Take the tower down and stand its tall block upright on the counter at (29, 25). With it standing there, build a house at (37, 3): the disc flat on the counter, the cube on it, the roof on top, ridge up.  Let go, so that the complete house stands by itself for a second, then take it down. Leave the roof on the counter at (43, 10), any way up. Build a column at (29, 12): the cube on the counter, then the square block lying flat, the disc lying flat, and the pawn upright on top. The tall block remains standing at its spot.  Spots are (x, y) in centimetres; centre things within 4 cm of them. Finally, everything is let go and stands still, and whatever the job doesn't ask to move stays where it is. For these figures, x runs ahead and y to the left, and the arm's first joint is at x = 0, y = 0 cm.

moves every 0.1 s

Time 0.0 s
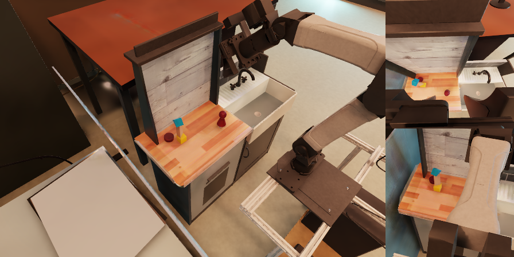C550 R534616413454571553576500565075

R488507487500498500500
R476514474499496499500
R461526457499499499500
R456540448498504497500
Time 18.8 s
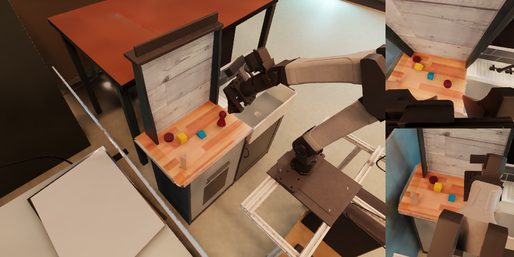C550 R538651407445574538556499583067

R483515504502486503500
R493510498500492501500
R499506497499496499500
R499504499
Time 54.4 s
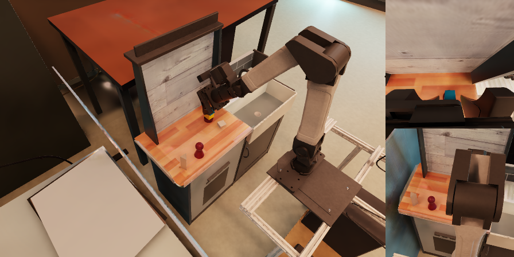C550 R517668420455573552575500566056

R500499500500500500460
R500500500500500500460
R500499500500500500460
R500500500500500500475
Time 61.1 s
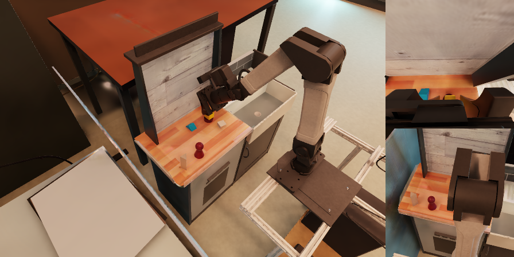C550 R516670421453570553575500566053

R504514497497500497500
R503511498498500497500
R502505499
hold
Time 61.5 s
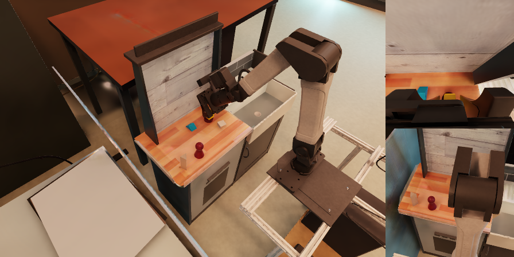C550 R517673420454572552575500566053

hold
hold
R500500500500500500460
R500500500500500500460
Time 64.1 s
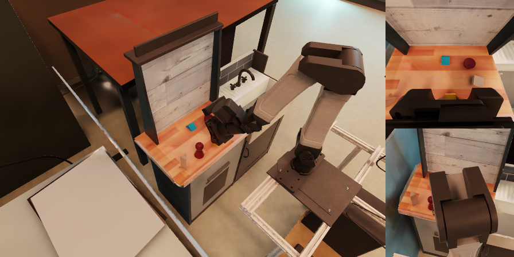C550 R522677388455574551574499567026

R498498499
R498498499
R499498500
R499498500
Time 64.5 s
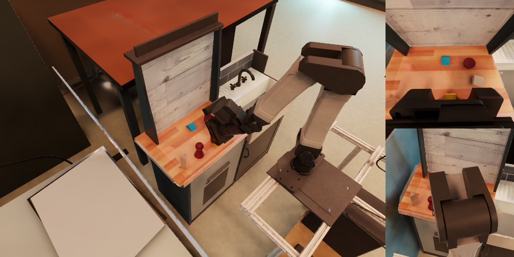C550 R522677388455573551575500566026

R499498500
R499498500
R499498500
R499498500501500501530
R499498500501500501530
R499498500500500501527
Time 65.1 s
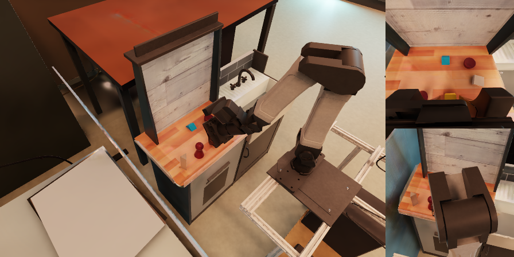C550 R522677387455573552575500566053

R499498501500500501506
R494482500502499505500
R489466498504499510500
R497466494502499507500
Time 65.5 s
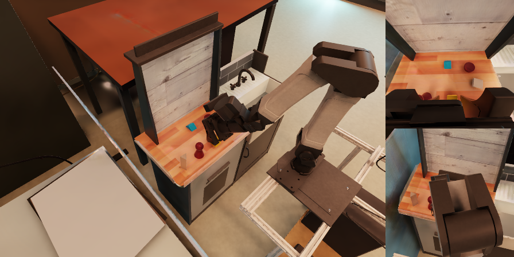C550 R520670387450568553574503567055

R509476490500500500500
R517484502497505496500
R515481515497510497500
R514479536495516497504
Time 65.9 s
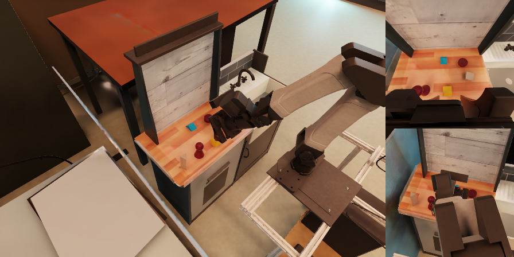C550 R528667386458574553578500562056

R512475551494520497500
R510487551492518496500
R510504542489515495500
R503520526490507496500
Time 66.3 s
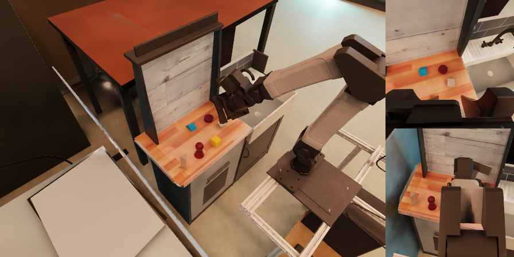C550 R535664402476580555590497543059

R493525516493501499500
R486515509497498502500
R489506506498497501500
R492500506
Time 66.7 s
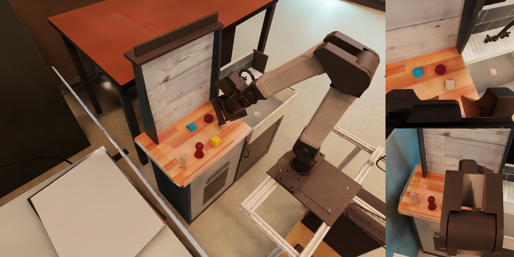C550 R534669403477582552591499542059

R493500506
R493500506
R493499506
R494499505
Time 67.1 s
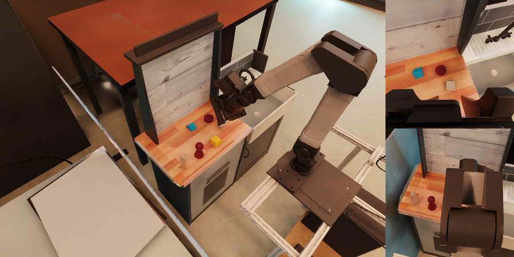C550 R533669404477582552590499543059

R496498504
R498500502
hold
hold
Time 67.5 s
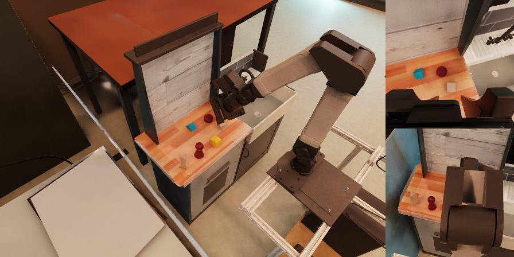C550 R532669405476583551590499544059

hold
hold
R503509502499501499500
R507519504499502498500
R506526507499502498500
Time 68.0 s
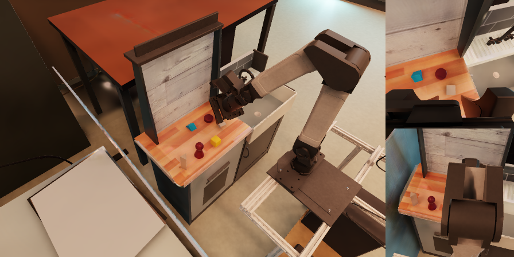C550 R531671407476582552590500543059

R506529506499502498500
R503525505500500499500
R501520504501500500500
R503514499
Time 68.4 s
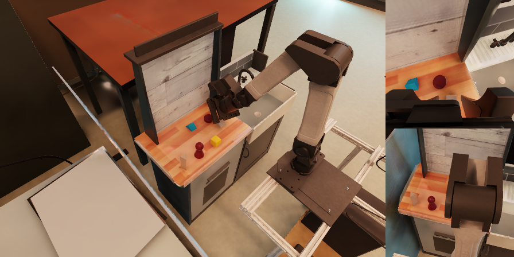C550 R529677412474579555591501542059

R508512494498500497500
R510509492498500497500
R509508493498500497500
R509507493498500498500
R509507493498500498500
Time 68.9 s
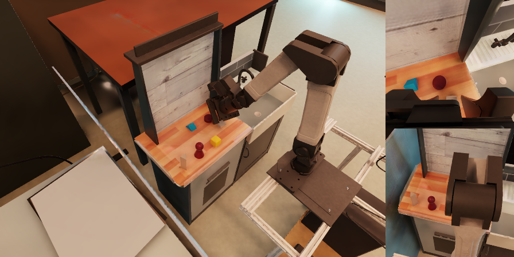C550 R529677413474579555591501542059

R509507493498500498500
R507506493
R504503496
R501501498
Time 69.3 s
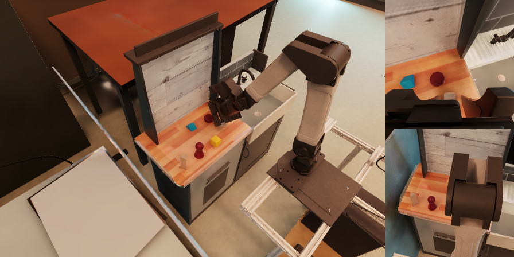C550 R531679411475580554591500542059

hold
hold
R500500499500500500460
R500500499500500500460
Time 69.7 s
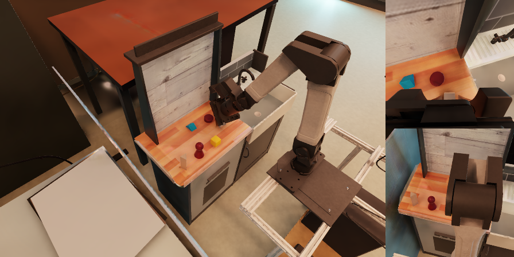C550 R531679411475581554591500542035

R499500500500500500460
R499499500500500500474
R499499500500500500475
R499499500500500500475
hold
R494481501503498504490
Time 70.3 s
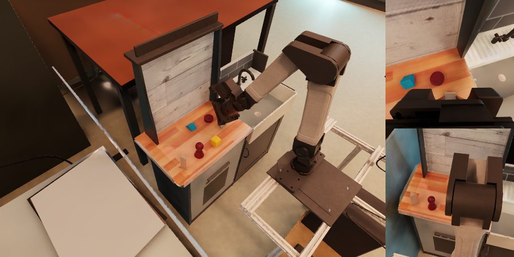C550 R531679411475581554591500542025

R489463502506497507490
R486449488506492507490
R485444473505488505490
R479455454502482502490
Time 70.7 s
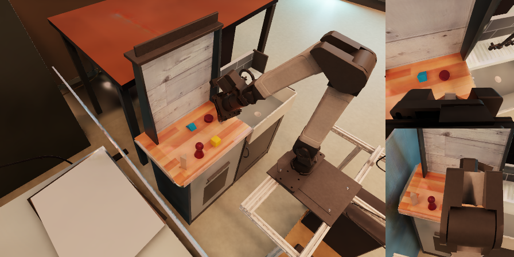C550 R529666404469579553587501549025

R473466445501479501490
R478487450499482498490
R485502460498487497490
R494515480499495497490
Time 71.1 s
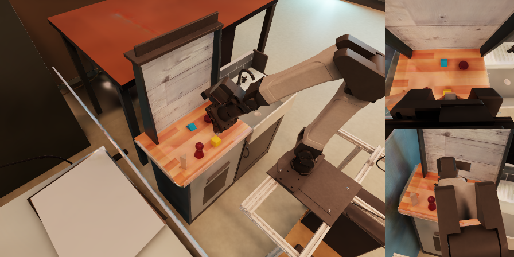C550 R523664388461581544575500566025

R501525490499499497490
R501525498500502499490
R499519501501502501490
R496508502501502502490
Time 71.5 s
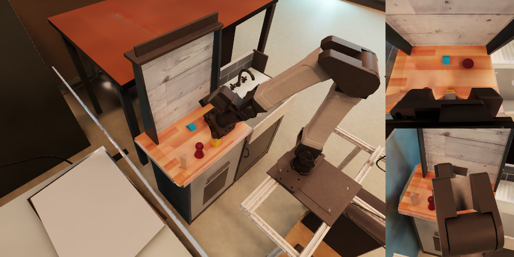C550 R522670387461581543574500567025

R499504501
R501503500
R501503500
R501503500
R501503500
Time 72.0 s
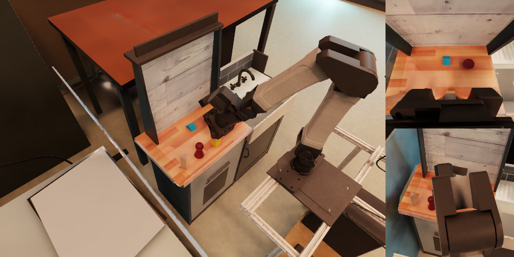C550 R522670387460581543574501567025

R501502500
hold
hold
hold
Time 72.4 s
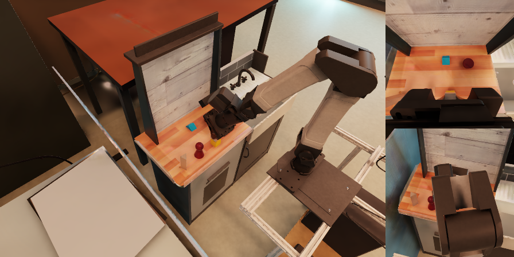C550 R522671387461581544575500566025

hold
hold
R500500500501500500530
R500500500500500500530
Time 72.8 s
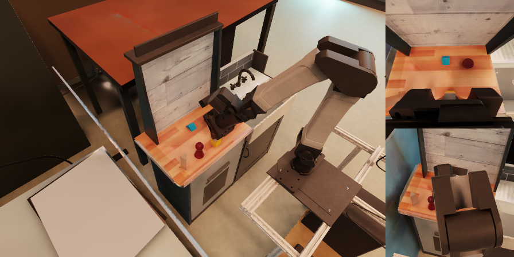C550 R522671387461580545575500566037

R500500500500500500527
R500500500500500500506
R491478501503499506500
R482457502505499512500
